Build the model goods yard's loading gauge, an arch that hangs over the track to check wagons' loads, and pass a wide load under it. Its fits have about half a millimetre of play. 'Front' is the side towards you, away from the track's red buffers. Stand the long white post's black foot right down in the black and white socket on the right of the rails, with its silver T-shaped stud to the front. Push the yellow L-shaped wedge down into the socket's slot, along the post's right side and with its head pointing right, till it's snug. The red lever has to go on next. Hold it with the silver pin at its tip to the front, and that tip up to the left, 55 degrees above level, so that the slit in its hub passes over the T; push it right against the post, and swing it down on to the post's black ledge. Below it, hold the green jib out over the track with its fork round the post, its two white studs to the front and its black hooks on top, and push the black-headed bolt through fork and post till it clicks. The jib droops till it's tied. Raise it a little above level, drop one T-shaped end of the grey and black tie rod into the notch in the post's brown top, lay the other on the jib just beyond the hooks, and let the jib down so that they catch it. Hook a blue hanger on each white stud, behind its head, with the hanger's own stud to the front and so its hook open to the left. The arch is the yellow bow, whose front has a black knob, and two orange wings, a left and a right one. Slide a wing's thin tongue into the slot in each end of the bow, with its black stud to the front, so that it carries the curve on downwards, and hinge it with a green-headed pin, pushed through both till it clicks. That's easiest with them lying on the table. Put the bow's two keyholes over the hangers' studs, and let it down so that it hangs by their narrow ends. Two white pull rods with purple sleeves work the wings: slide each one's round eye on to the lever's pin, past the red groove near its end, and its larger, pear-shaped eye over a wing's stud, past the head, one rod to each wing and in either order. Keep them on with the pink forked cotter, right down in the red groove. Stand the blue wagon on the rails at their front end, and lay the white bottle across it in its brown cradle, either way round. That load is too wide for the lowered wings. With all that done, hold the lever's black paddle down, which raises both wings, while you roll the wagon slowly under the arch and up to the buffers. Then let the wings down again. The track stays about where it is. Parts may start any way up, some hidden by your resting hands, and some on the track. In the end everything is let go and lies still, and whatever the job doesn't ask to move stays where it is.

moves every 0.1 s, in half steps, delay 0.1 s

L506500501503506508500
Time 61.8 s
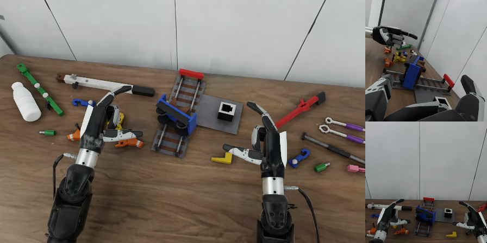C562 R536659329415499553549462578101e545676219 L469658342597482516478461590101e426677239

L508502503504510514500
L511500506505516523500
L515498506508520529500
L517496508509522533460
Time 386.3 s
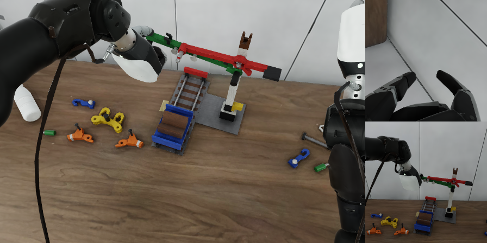C562 R589601352566545559472441576031e579642254 L483627373522515597485598488012e439567293

R538552484491508522500
R540560482490510528500e484526488
R536552483491510523500e483524492
R530556482492508525500
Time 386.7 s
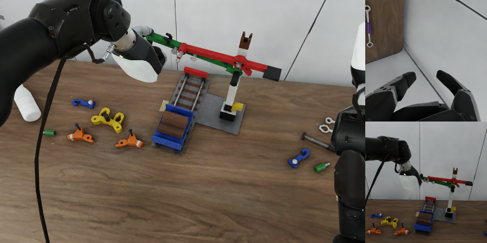C562 R598611348561560552489442581031e578645252 L483627373522515597485598488012e439567293

R529564480490506528500
R529558480489506524500
R531558477489508524500
R531564475490510528500
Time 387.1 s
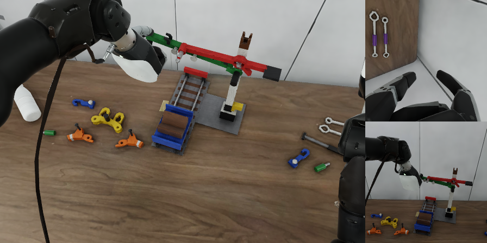C562 R603620346553571546499446584031e577648250 L483627373522515597485598488012e439567293

R527558480491508523500
R525562480491508523500
R527568476490508528500e481520493
R523560478489508524500e481520495
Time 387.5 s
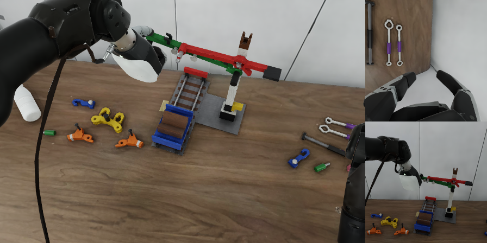C562 R609632341541583538513453587031e576651248 L483627373522515597485598488012e439567293

R519564477490508526500
R517568475490506530500
R517560477491506523500
R518562473491508523500
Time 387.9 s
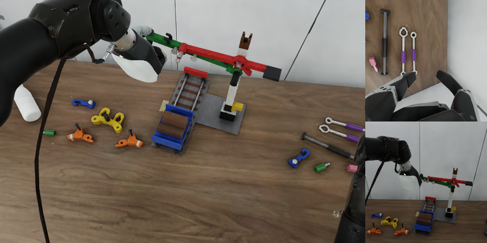C562 R612643337528591531524462589031e574653246 L483627373522515597485598488012e439567293

R514568472490508530500
R512560474491508523500
R512560470492508525500
R507566467492506529500
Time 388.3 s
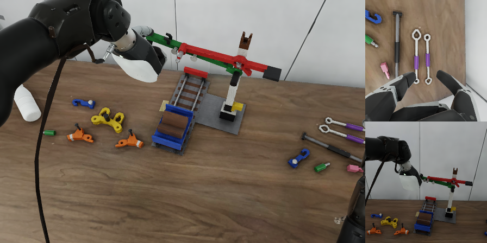C562 R614653333513596526533471590031e574655244 L483627373522515597485598488012e439567293

R510556470491508523500e485514494
R509560466492508525500e483516492
R501564465492506531500
R502554469493506523500
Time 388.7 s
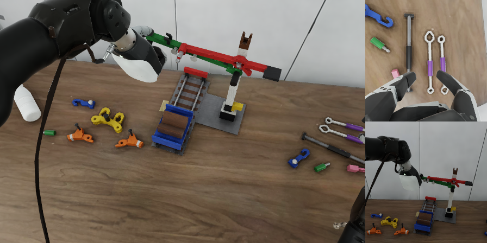C562 R616662328499598522540481589031e572657243 L483627373522515597485598488012e439567293

R504552471492506517500
R499548480496504517500
R497544482496504515500
R499540482496504513500
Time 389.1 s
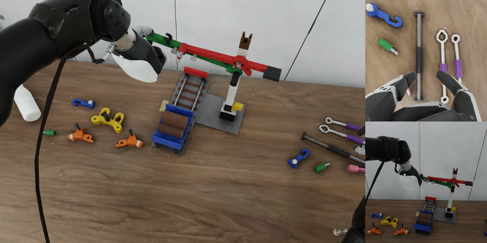C562 R616671323488598518544489589031e572659241 L483627373522515597485598488012e439567293

R498526488497502508500
R501524492
R499524494
R497524494499500504500
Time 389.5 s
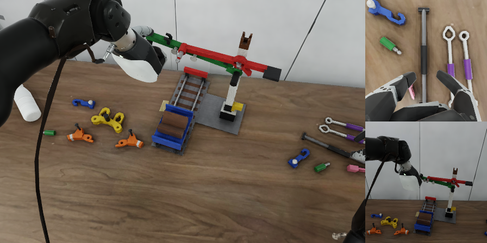C562 R616675321484597517546492589031e571660239 L483627373522515597485598488012e439567293

R499522496
R499520496
R499520496501502504500
R497518496
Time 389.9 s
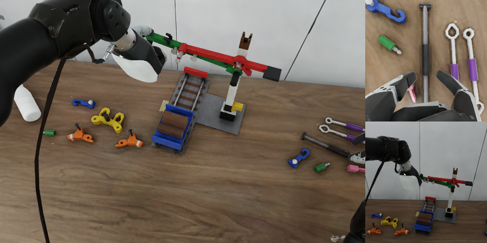C562 R616678321482597516547494588031e571660239 L483627373522515597485598488012e439567293

R500512498
R500506500
hold
hold
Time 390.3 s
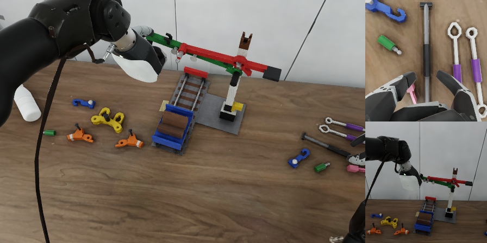C562 R616680320481597516547494588031e571661238 L483627373522515597485598488012e439567293

hold
hold
hold
hold
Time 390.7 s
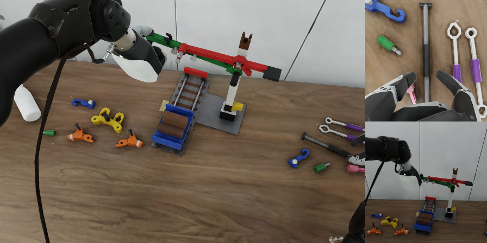C562 R616680321481597517547494588031e570661238 L483627373522515597485598488012e439567293

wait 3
R502512500
R502524500
R502534498
R500538498
R500530498
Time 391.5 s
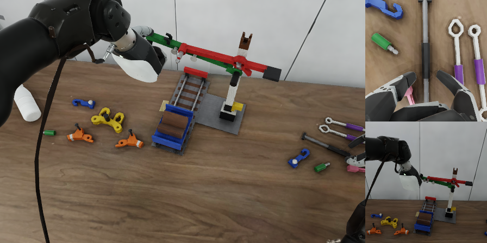C562 R617684321482597517547493588031e570662238 L483627373522515597485598488012e439567293

R498524498
R498514500500500500487
R500508500500500500487
R500508498500500500481
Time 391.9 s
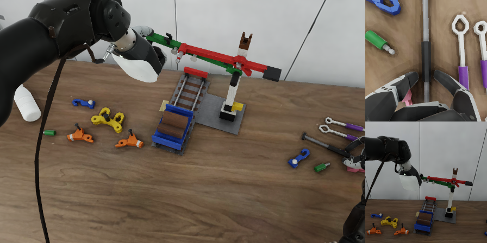C562 R616688321481597517547493588020e569662237 L483627373522515597485598488012e439567293

R500506498500500500486
R500506498498500500492
R500506498498500500492
R500506498498500500492
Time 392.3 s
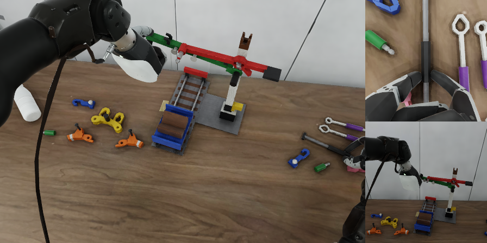C562 R617688321482597518547493588013e569662237 L483627373522515597485598488012e439567293

R500506498
R500494498
R504484497
R503466493
R503450492
R503442492
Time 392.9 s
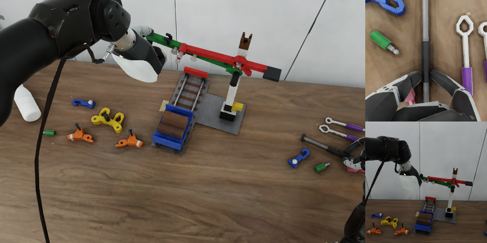C562 R616686320480597515546496589013e570662237 L483627373522515597485598488012e439567293

R505442489
R505462493
R506478497
R504490499
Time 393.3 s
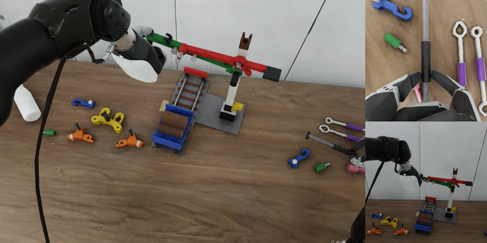C562 R616679318481597516546495589013e571662237 L483627373522515597485598488012e439567293

R502492500
R502492500
R504492499
R502494502
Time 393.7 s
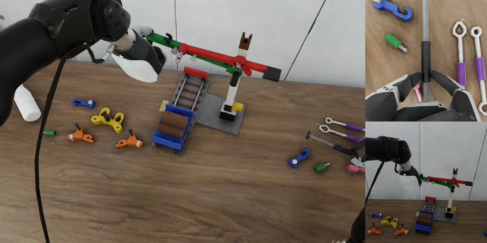C562 R616679318481597516546494589013e571662237 L483627373522515597485598488012e439567293

R502496502
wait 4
R484484516500502498492
R470470531
R446446556499500496492
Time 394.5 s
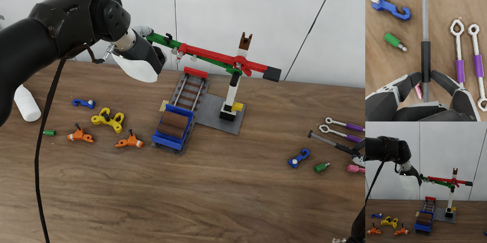C562 R616677318482597516548495587013e570661239 L483627373522515597485598488012e439567293

R431436569497500496492
R420424578499498496492
R418420578499498496492e437458592
R418420577499496496492e428452591
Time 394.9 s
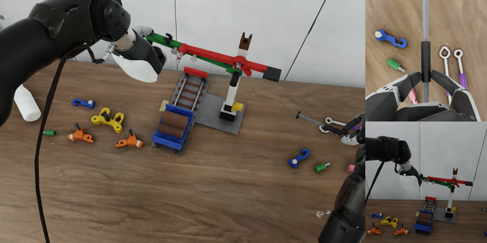C562 R604664330487598512552496586013e563655252 L483627373522515597485598488012e439567293

R409420580502494498492
R411426582499492496492
R415428581497490496492
R427440571497488494492e438436563
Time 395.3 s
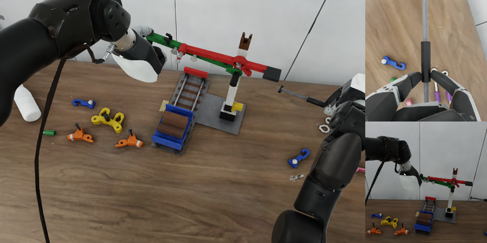C562 R590651344489599510549497587013e553645266 L483627373522515597485598488012e439567293

R436448562499488494492e437442554
R434454562500488498492
R438458558497488496492
R443454555499488492492
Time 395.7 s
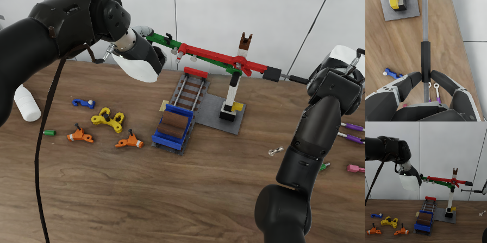C562 R579643355492599506543498590012e544634275 L483627373522515597485598488012e439567293

R445454552499486492492e456440533
R434446558497484490492e451424535
R415436567497480492492
R405426566501478492492
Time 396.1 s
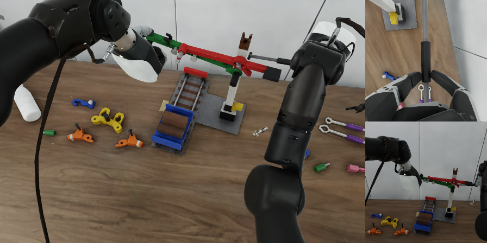C562 R571636363496600504537498593012e539623280 L483627373522515597485598488012e439567293

R409418558503480492492
R413416541505482495492
R411412529508482497492
R409414513510486499492
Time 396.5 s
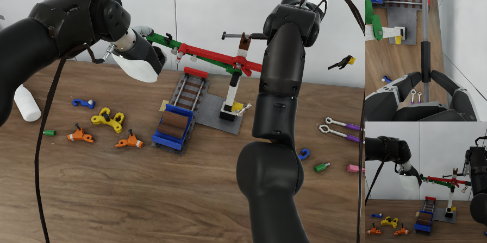C562 R553621373499600505524495597012e532608284 L483627373522515597485598488012e439567293

R405418502510488499492
R412436491506496499492e433474496
R423450483504502497492e430476494
R420460481501502504492
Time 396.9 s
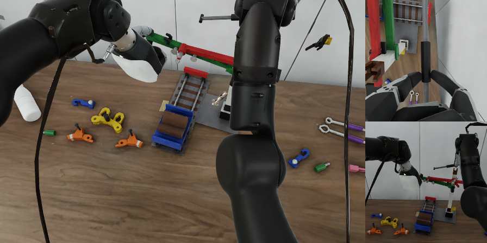C562 R540609372501600509521491597012e524602284 L483627373522515597485598488012e439567293

R418472478496504503492
R428478476496508499492
R432486477496506499492
R447492483e452482487
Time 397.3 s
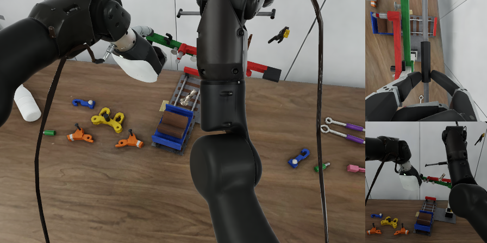C562 R528604368499600507527494596012e514598283 L483627373522515597485598488012e439567293

R460498486497502496492e454488487
R456504486496502503492
R462504487
R470506490498500498492
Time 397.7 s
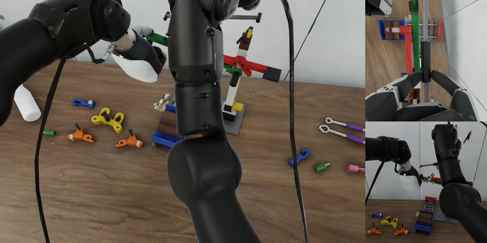C562 R520604364500600504530496595012e507596281 L483627373522515597485598488012e439567293

R479506493
R487508494
R491512495
R493516497500502498492
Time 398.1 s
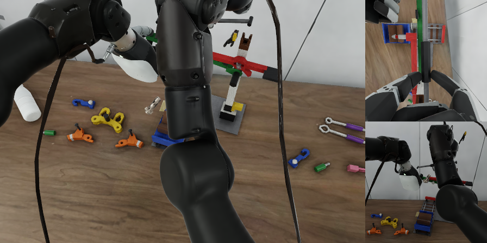C562 R517604363500600505530496595012e504597280 L483627373522515597485598488012e439567293

R495522497e485510494
R495516497
R492510499
R496504501
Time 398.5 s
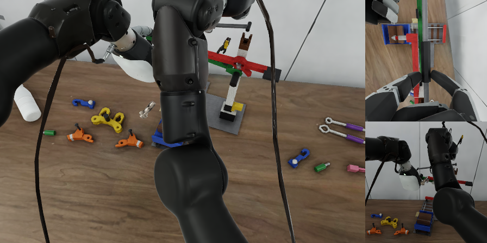C562 R517607363500600504532497595012e503598279 L483627373522515597485598488012e439567293

hold
hold
hold
hold
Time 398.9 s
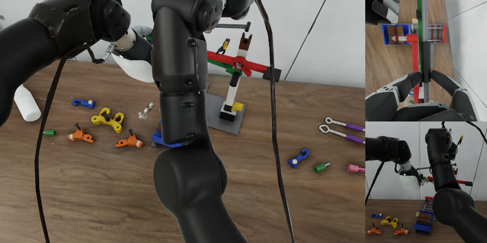C562 R517607363501600504532496595012e503599279 L483627373522515597485598488012e439567293

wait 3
R500504500
R502506498
R501510496
R501512494500498498492
R499510496e500516498 Le500500500
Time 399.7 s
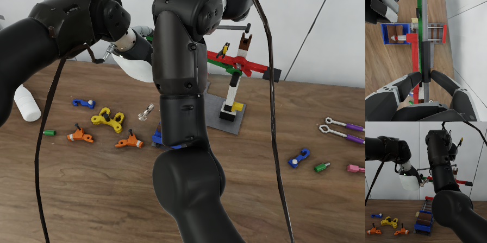C562 R517608362501600504531496595012e502600279 L483627373522515597485598488012e439567293

R499510496
R499506496e504510501 Le500500500
R499508496
R500506498
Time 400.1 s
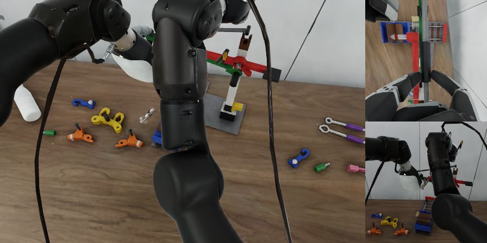C562 R517609362502600505530495595012e502603278 L483627373522515597485598488012e439567293

R502504498
hold
hold
hold
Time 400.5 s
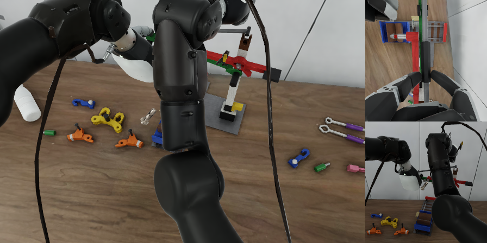C562 R517610362503600505530495595012e502603278 L483627373522515597485598488012e439567293

hold
hold
hold
hold
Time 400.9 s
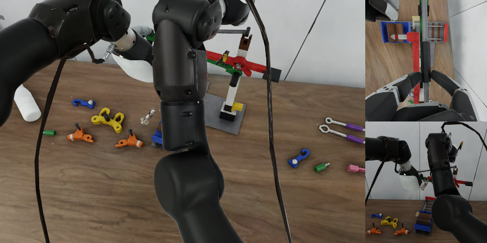C562 R517610362502600504530495595012e502603278 L483627373522515597485598488012e439567293

R500500500502502500492
R500502502
Re502504500 Le500500500
R500502500502502500492
R500502500504504499492
hold
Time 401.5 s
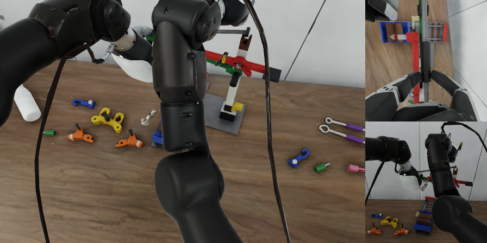C562 R517610362502600505531495595012e502604278 L483627373522515597485598488012e439567293

hold
hold
hold
hold
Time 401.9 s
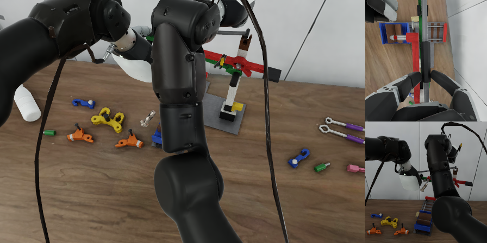C562 R517610362502600505532494595012e502604278 L483627373522515597485598488012e439567293

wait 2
R500502500
R500506500500498498492
R500506498e504506501 Le500500500
R500508498
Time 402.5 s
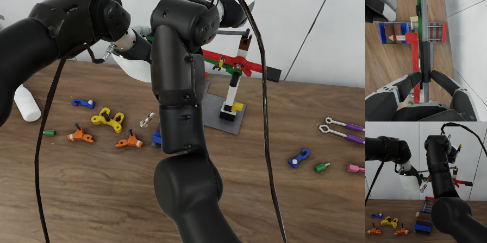C562 R517611362503600506532493594012e502605278 L483627373522515597485598488012e439567293

R502508498
R502508498e504504501 Le500500500
R500512498
R500514498
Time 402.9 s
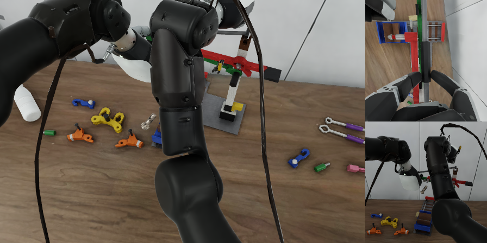C562 R517611362504600507532492594012e502606278 L483627373522515597485598488012e439567293

R500512498e504506501 Le500500500
R500514498
R499514496e504508501 Le500500500
R499516496
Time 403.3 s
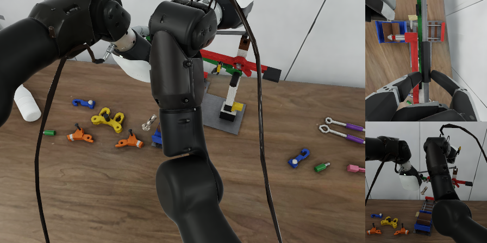C562 R517611362505600508531491595012e503607278 L483627373522515597485598488012e439567293

R502520498
R502524498
R500522498497500505492e502512500 Le500500500
R500500500500500500492
